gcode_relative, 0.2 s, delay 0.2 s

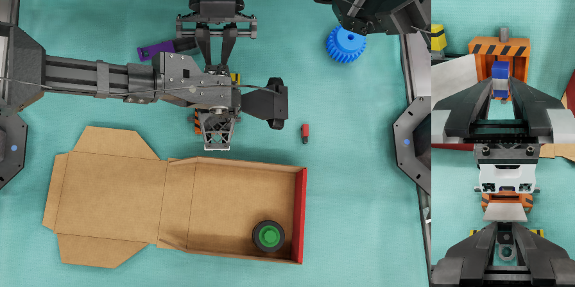R 151 -8 76, -79 0 -61, 0 100 -1, 15. L 63 -5 46, 14 0 -99, -99 0 -14, 17. Camera -160 13 786, 22 -2 -98, -1 -100 2

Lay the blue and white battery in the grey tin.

T1 G91 G1 X0.0 Y0.0 Z0.0 A0.0 B-0.2 C0.1 S0.0
T2 G91 G1 X9.7 Y23.8 Z5.9 A0.1 B0.0 C2.8 S0.0
